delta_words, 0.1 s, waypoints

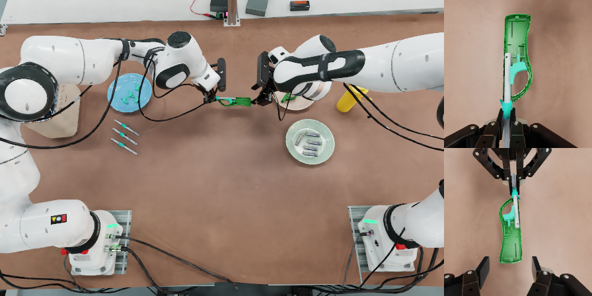R 108 927 538, -53 85 3, 7 1 100, 61. L -56 964 550, 24 97 0, 0 0 -100, 12. Camera 1050, -2 95 32, 100 2 0

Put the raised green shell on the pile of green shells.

R left 7 down 1 away 1 tipright 1 open 1 L up 1 tipaway 0 close 12
